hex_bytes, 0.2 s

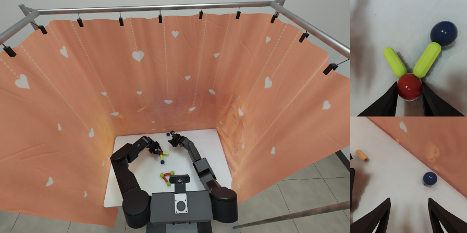R -45 1172 689, -65 58 50, 60 -2 80, 52. L -135 1226 588, 60 77 -20, -66 34 -67, 33. Camera 1252, 0 78 63, 100 1 0

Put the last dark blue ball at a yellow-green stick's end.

8558AA87875585F86B757800800800800800800BD3
